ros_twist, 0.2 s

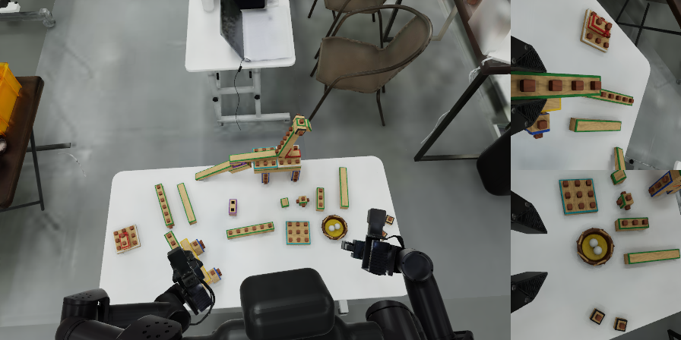R 311 -299 231, 34 -1 -94, -23 -97 -8, 47. L 334 293 166, 62 34 -71, 48 -88 0, 31. Camera 7 38 1464, 45 -2 -89, -7 -100 -1

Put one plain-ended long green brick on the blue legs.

right_twist: {linear: {x: 0.000, y: 0.000, z: 0.000}, angular: {x: 0.00, y: 0.00, z: 0.00}}
right_gripper: {position: 0.047}
left_twist: {linear: {x: -0.030, y: -0.034, z: -0.028}, angular: {x: -0.02, y: -0.03, z: 0.02}}
left_gripper: {position: 0.000}
